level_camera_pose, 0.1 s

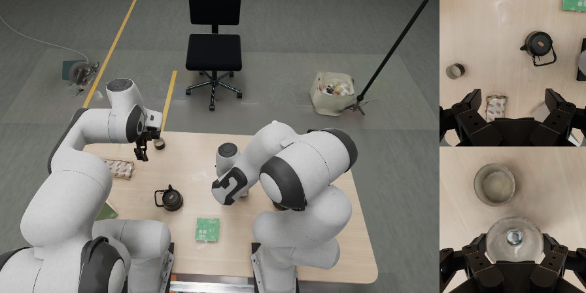R 44 1065 474, 2 100 1, -42 2 -91, 73. L -269 806 515, 0 100 0, 0 0 -100, 85. Camera 1121, 1 84 55, 100 -1 0
R511766368502600501458502409073 L433701379500600500500500400085

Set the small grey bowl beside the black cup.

R509770367501600500457500410033
